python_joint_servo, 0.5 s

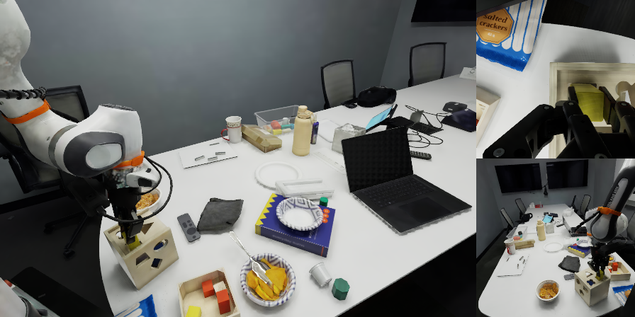R joints 10 -3 -2 -167 11 151 14, 275 52 167, -23 8 -97, 33 95 0, 28. Camera 23 -414 649, 77 38 -52, 42 -91 -5
arm.servo_j([0.178, -0.055, -0.035, -2.912, 0.198, 2.644, 0.250])
arm.gripper.move(0.028)

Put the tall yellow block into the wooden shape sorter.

arm.servo_j([0.179, -0.032, -0.035, -2.911, 0.206, 2.664, 0.241])
arm.gripper.move(0.000)
